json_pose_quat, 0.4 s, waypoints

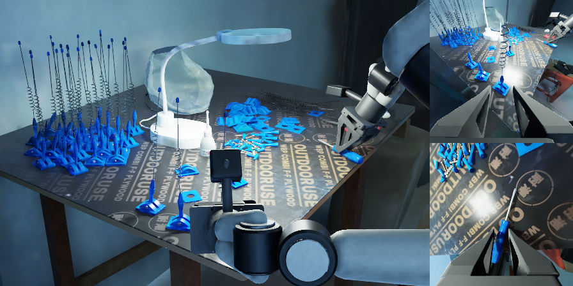R 318 -142 22, 42 18 -89, -4 -98 -22, 27. L 256 315 70, 69 -63 -35, -67 -74 1, 41. Camera -210 805 486, 64 -65 -40, -71 -70 -1
{"right": {"position": [0.318, -0.142, 0.022], "rotation": [0.103, -0.971, 0.041, -0.212], "gripper": 0.027}, "left": {"position": [0.256, 0.315, 0.070], "rotation": [0.209, 0.766, -0.295, 0.532], "gripper": 0.041}}

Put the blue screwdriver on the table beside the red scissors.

{"right": {"position": [0.316, -0.142, 0.021], "rotation": [0.104, -0.972, 0.041, -0.207], "gripper": 0.011}, "left": {"position": [0.256, 0.316, 0.070], "gripper": 0.042}}
